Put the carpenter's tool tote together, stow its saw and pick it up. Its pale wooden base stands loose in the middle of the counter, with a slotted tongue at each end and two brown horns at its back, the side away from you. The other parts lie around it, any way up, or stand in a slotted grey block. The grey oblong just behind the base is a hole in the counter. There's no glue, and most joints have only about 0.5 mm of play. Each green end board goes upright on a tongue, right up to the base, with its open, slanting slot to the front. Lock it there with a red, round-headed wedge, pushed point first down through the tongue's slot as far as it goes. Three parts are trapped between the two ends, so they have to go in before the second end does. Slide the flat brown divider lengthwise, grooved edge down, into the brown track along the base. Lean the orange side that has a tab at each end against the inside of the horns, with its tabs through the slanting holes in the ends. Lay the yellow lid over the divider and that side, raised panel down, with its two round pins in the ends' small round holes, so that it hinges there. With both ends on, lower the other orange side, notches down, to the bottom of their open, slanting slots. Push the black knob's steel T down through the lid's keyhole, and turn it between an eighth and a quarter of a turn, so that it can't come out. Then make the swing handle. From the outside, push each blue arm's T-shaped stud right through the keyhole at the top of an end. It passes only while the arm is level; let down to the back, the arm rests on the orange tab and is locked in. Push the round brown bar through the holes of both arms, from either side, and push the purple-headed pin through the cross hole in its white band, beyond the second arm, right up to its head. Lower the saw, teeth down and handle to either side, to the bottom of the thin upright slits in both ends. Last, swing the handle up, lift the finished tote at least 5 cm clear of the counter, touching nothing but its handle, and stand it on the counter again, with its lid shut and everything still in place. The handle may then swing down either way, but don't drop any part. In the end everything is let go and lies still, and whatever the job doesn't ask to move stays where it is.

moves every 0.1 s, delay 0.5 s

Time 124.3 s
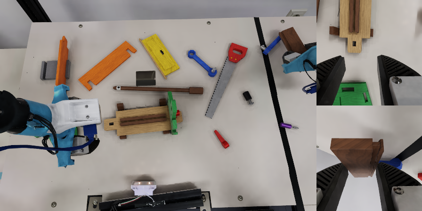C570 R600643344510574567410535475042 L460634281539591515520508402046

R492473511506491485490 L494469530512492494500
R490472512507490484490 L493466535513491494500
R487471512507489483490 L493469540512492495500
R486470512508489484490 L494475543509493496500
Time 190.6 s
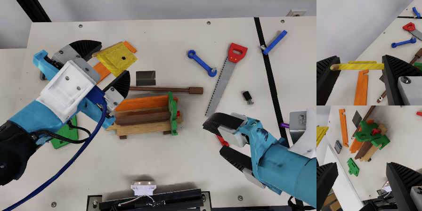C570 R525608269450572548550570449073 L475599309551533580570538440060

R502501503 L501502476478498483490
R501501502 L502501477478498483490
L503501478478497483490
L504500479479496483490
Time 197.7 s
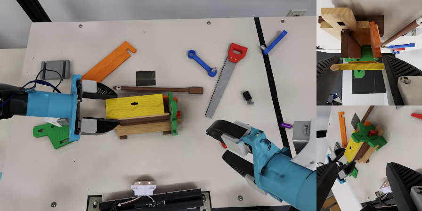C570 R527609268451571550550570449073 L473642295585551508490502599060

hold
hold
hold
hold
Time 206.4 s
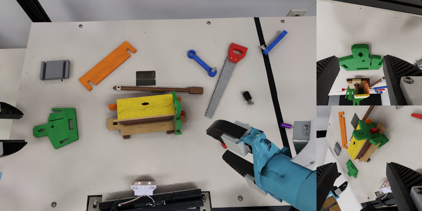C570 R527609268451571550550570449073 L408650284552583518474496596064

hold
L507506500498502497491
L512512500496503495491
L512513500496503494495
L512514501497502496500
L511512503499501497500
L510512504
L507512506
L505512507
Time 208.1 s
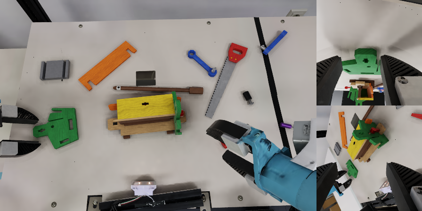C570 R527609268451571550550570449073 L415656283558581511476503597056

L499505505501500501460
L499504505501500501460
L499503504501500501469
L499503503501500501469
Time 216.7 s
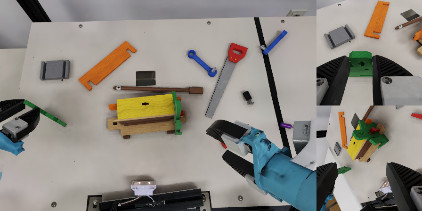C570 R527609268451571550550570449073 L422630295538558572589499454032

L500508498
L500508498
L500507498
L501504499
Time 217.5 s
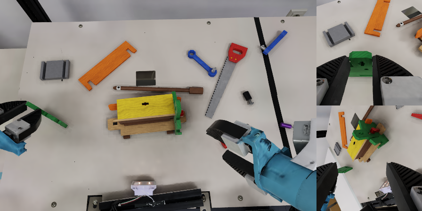C570 R527609268451571550550570449073 L421632295538558572589499454032

hold
hold
hold
L500500500500500500516
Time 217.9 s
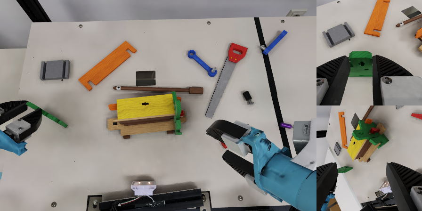C570 R527609268451571550550570449073 L422632295538558572589499454032

L500500500500500500516
L500500500500500500514
L500498501
L500497501
L500497501
L500497501
L500498501
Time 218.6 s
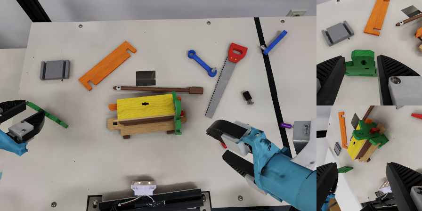C570 R527609268451571550550570449073 L422633295538559572589498455046

L500498501
L495490491
L490482482
L490480479
L493482480
L498475482501506505500
L501465484502510510500
L500466487501512516500
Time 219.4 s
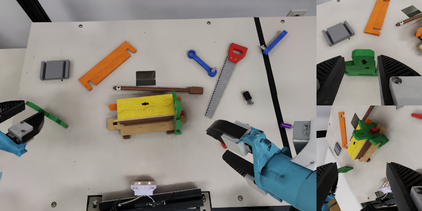C570 R527609268451571550550570449073 L421632294537558572589499455047

L497473489499511520500
L497482490496511521500
L499486491494512521500
L502490492493514519494
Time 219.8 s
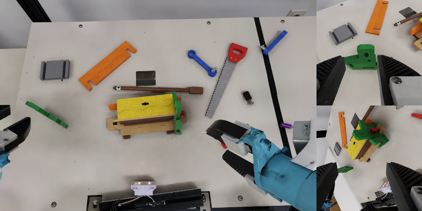C570 R527609268451571550550570449073 L418624289538558572588503452047

L503492493493514519494
L504494495493515518500
L504496496492515518500
L504498498492515518500
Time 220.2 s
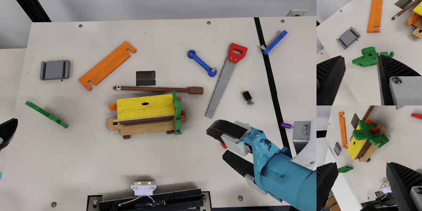C570 R527609268451571550550570449073 L417615286534566567578521440047

L503500500492514518500
L503503503492514518500
L503504505493514519500
L504505508494514519500
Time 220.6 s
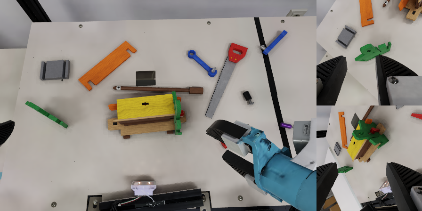C570 R527609268451571550550570449073 L420611285530576558559533426042

L504506509495514519500
L505507511496514519500
L507508513496515520500
L509511514496515520500
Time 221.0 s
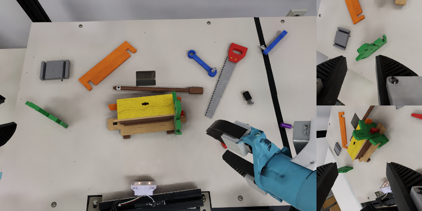C570 R527609268451571550550570449073 L423611285524585546537536414042

L510512514497514520500
L510515513497514520500
L510517512497514520500
L510520511496514520500
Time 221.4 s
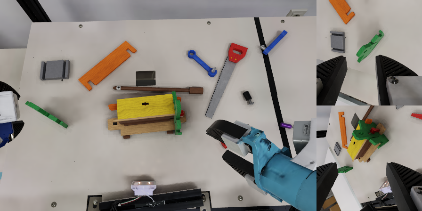C570 R527609268451571550550570449073 L426614287514592536512535407042

L510523509496514520500
L506527505495513519500
L502528502494511518500
L499524500495508514500
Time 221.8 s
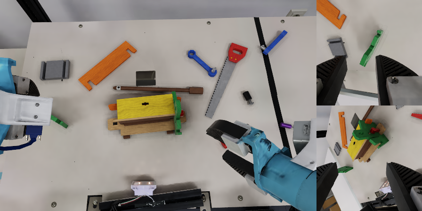C570 R527609268451571550550570449073 L431619290501595530487530405042

L496520498495505511500
L494517497496504509500
L493515497496503508500
L494513497497502507500
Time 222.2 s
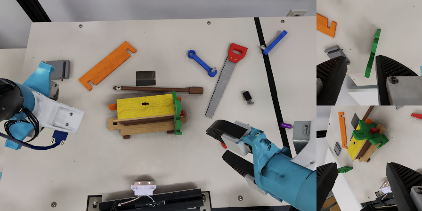C570 R527609268451571550550570449073 L435627291486596525466519408042

L494511498498502506500
L495510498498502505500
L495510499498502505500
L495510499498502505500
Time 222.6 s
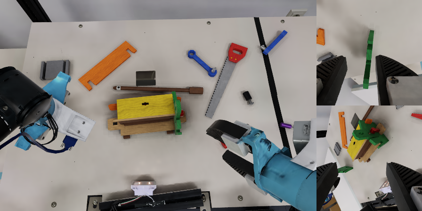C570 R527609268451571550550570449073 L435634290477595520458509410042

L495509500499502505500
L496506501500501504500
L497503502
L497502502
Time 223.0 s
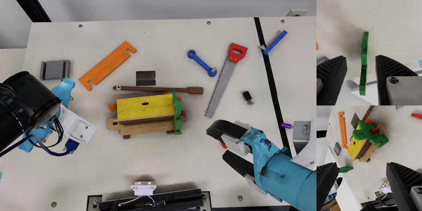C570 R527609268451571550550570449073 L434637288473595517455503411042

L497502502
L497502502
L497501502
L499501502
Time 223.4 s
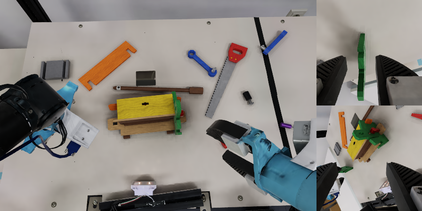C570 R527609268451571550550570449073 L434639288471594515454500411042

hold
hold
hold
hold
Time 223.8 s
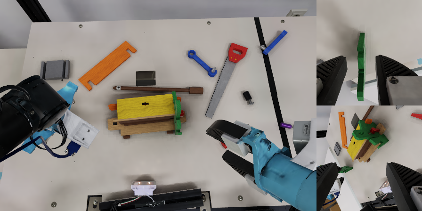C570 R527609268451571550550570449073 L433639288470594516454500411042

L497508502500500499491
L495514504500501499491
L494513504500501500495
L494512504
L495511504
L494511503
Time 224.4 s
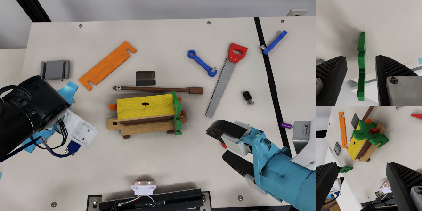C570 R527609268451571550550570449073 L433640288469594516454500411040

L495510503
L495509503
L495508502
L495508502
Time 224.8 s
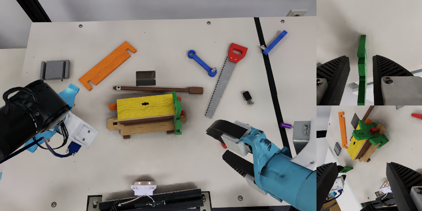C570 R527609268451571550550570449073 L432644289470594517453500412033

L496507502
L497504502
L498501501
L498500501
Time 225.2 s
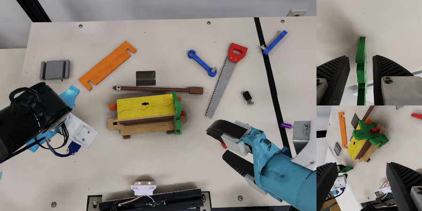C570 R527609268451571550550570449073 L431647290470594517452500412033

L498500500
L498500500500499500467
L498500500500499500467
L499500500500499500481
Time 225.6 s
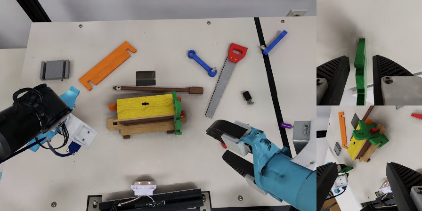C570 R527609268451571550550570449073 L430649290470594517452500412033

L499500500500500500492
L499500500500500500492
L499500500500500500492
hold
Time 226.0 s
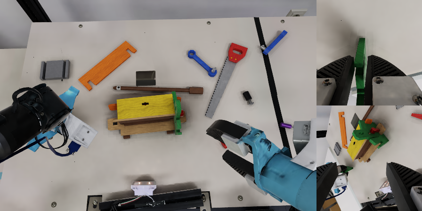C570 R527609268451571550550570449073 L430649290470594517452500412015

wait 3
R496500506492503502500 L500485500
R492500512485506504500 L500470500
R493500511486505504500 L500471500
R492500512484506504490 L502469499
R490502514481507505490 L503470498
R488503519477509506494 L511474497500507498492
R488505520476510506500 L520479496500515498492
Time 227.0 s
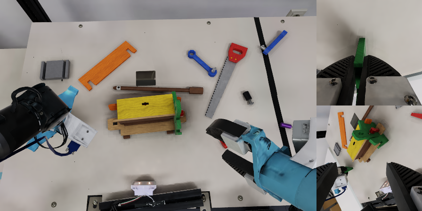C570 R526609269451573549548569446073 L429648290469594516453500412010

R488507521476511506500 L527489494500522498492
R488508521476511505500 L531496493499524498492
R489510522475512505500 L531502492499525498492
R489512522475512505500 L531506492500525498492
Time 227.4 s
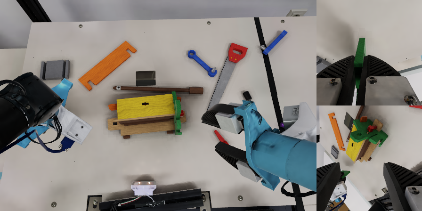C570 R524609274452578539542560431064 L429640291469593517452500412010

R489515522475512505500 L531506491500526497492
R489518522475511504500 L531506490500526497492
R487524520475511504500 L530505490500526498492
R485528518477510503500 L529505490501524498492
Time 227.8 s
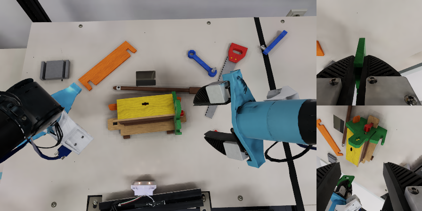C570 R520612282452584523530541414063 L435637289472594522435499424010

R488523511482508502500 L523502492501518498492
R492512504489504502500 L524502491501518498492
R496503500494502502500 L524502490501519498492
R497499498496501502500 L522502491501516498492
